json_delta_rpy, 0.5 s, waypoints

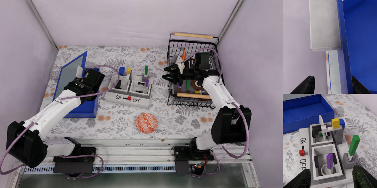R 349 -151 248, 33 85 -42, 93 -37 -1, 43. L 295 294 220, 61 57 -56, -7 -66 -75, 35. Camera -165 8 937, 50 -4 -87, -2 -100 4

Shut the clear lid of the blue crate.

{"right": {"position": {"x": -0.2, "y": -0.1, "z": -0.1}, "rotation": {"roll": 0.0, "pitch": 0.1, "yaw": -0.1}, "grip": 0.47}, "left": {"position": {"x": 2.3, "y": -40.4, "z": -56.7}, "rotation": {"roll": 9.3, "pitch": -6.2, "yaw": -0.7}, "grip": 0.37}}
